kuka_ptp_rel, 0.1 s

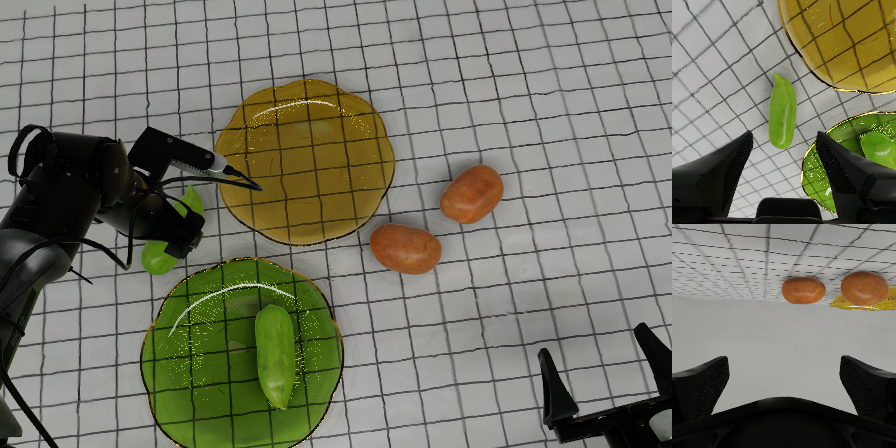R joints 6 -1 4 0 16 -2, 181 -279 140, 97 10 -23, -11 99 -5, 100. L joints -13 112 -89 -2 66 18, 393 188 87, 7 -2 -100, -52 -85 -2, 78. Camera 151 -2 748, 31 -3 -95, -13 -99 -1

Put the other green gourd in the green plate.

L: PTP_REL {A1 0.12, A2 0.22, A3 -0.08, A4 -0.19, A5 -0.12, A6 0.30}
L: GRIP(79.1)
